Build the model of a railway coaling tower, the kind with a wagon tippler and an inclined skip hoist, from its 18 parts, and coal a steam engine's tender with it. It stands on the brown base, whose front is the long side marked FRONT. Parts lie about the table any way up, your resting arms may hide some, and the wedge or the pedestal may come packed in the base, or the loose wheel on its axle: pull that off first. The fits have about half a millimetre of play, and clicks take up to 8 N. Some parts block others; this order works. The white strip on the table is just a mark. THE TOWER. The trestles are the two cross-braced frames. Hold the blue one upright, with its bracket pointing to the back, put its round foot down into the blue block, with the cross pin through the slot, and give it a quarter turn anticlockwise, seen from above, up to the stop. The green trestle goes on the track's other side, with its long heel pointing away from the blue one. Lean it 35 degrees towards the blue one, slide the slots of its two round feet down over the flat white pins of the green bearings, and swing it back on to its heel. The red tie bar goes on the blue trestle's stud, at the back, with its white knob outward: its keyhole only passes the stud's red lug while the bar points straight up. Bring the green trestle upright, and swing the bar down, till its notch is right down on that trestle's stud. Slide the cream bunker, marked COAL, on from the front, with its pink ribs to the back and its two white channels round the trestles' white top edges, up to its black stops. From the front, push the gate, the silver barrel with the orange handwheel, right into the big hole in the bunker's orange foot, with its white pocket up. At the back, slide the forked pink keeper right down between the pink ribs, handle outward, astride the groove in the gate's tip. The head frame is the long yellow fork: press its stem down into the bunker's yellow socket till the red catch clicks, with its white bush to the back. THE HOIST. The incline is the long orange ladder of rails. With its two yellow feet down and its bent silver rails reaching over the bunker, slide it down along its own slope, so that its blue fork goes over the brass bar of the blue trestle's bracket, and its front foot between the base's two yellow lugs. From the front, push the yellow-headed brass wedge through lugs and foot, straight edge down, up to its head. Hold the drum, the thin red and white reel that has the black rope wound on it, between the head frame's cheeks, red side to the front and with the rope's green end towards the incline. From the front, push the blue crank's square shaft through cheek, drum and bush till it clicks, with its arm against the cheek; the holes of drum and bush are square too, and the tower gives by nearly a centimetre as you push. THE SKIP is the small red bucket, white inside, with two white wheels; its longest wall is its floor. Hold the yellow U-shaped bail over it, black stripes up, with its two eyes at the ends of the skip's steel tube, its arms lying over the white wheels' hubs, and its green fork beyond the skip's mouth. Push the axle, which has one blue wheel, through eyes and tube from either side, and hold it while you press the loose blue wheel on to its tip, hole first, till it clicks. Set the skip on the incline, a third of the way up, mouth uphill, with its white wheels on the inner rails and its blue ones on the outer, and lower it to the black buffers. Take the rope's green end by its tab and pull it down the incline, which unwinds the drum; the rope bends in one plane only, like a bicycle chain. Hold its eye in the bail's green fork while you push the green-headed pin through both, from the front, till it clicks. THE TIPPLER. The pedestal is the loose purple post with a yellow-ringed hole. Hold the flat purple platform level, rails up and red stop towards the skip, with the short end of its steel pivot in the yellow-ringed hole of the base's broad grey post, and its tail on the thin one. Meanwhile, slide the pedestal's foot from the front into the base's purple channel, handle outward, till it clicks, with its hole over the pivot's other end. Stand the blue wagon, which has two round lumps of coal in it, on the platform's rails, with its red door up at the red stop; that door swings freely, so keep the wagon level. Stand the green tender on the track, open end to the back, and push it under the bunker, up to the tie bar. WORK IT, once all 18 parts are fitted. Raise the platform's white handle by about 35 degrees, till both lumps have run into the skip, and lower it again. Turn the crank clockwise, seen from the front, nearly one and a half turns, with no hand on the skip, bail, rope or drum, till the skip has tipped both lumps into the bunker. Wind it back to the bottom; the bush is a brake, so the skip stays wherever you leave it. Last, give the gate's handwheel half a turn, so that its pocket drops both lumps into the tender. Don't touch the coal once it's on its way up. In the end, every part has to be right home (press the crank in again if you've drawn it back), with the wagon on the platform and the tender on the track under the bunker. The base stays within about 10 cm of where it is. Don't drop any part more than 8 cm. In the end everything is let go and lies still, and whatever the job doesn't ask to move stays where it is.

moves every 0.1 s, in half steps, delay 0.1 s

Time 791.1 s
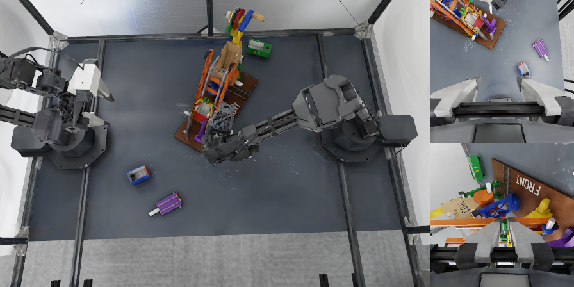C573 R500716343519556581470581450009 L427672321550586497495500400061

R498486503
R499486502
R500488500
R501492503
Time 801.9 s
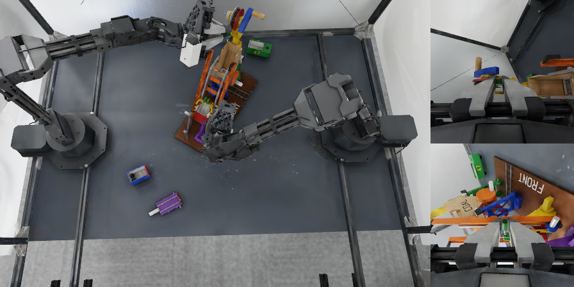C573 R500715344518555581470582451009 L505668378592535517475587457009

L486514483487502511492
L486514481488502509492
L484526475494502506492
L481536469
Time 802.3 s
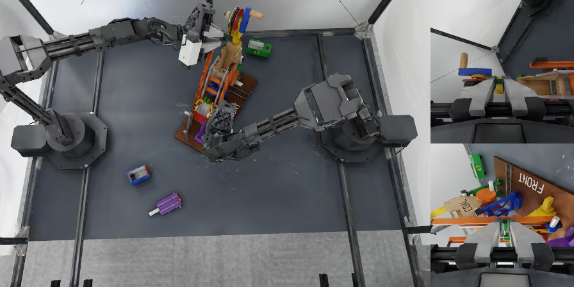C573 R500715344518555581470582451009 L503671376590540514471582451009

L479550463
L478558462
L476560461
L477558460
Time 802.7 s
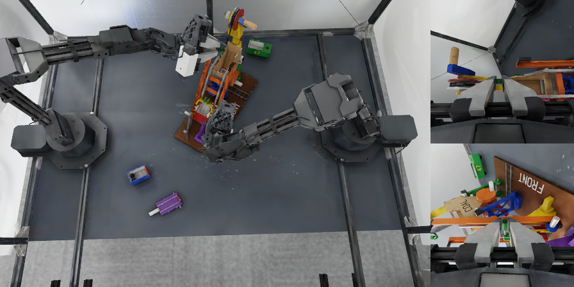C573 R500715344518555581470582451009 L500678372590540514471583453009

L476558461
L476558461
L475560459
L475558459
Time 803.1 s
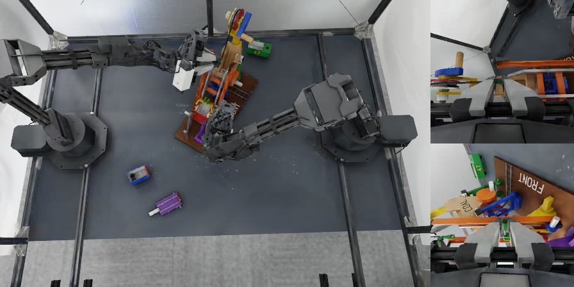C573 R500715344518555581470582451009 L498687367590540515470583453009

L474560460495500502492
L476558461
L481544469495500502492
L483540470494500503492
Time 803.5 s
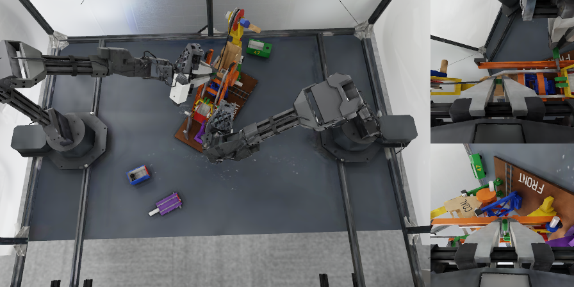C573 R500715344518555581470582451009 L495693362591540515471583453009

L483542472495500504492
L482544474
L483542477
L487536482
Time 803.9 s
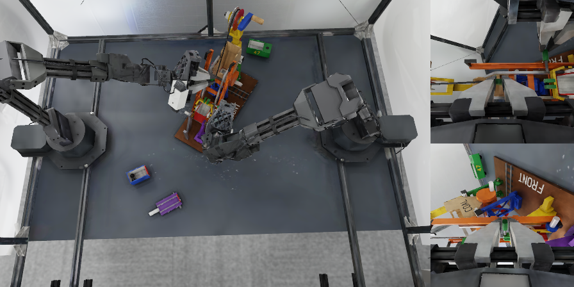C573 R500715344518555581470582451009 L493697359591540515472583452009

L486536483497502505491
L487536482
L487540479497502505491
L486538481
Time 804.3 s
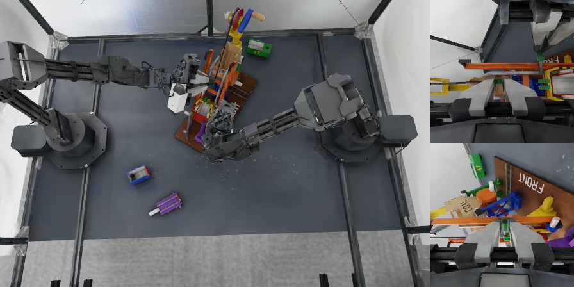C573 R500715344518555581470582451009 L493699358591540515472583451009

L486536481499504506491
L488528484500504504491
L489526487
L490524490
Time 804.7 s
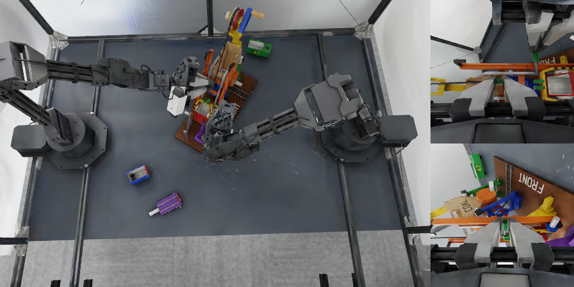C573 R500715344518555581470582451009 L492700357591539514472583451009

L491526488499502506491
L491524488499502506491
L492518489
L495512493
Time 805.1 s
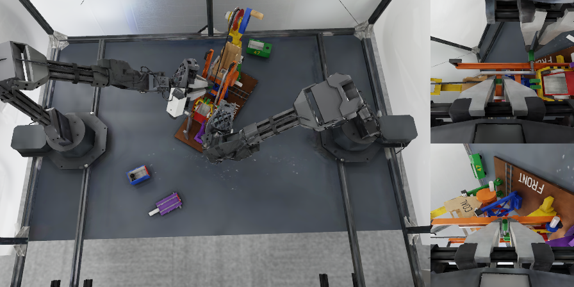C573 R500715344518555581470582451009 L492702356590541514470582451009

L497508496
hold
hold
hold
